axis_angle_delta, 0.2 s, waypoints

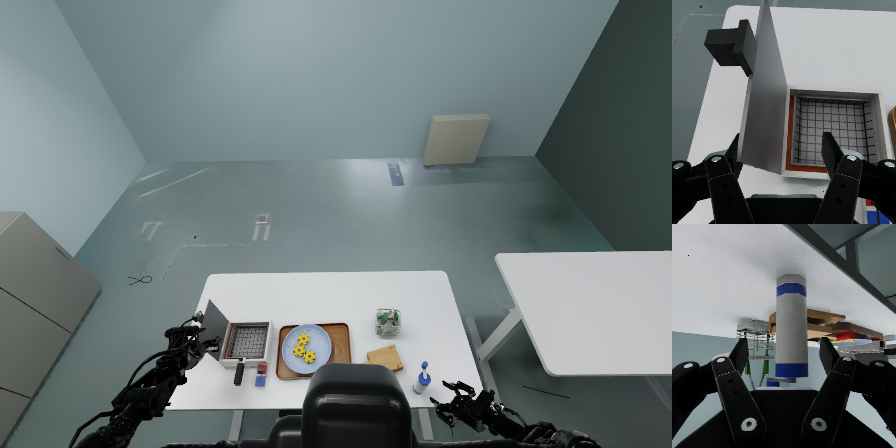R 235 -336 99, 62 56 -55, -67 74 0, 72. L 369 467 220, 63 6 -77, 8 -100 -1, 66. Camera -54 -2 1239, 69 1 -72, 0 -100 -2

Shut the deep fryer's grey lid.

right position: 0.1 1.6 -1.0; rotation: 0.94 0.27 0.23 0.5; gripper: 7.3
left position: 0.2 -4.1 0.3; rotation: -0.28 0.67 -0.69 2.1; gripper: 5.9
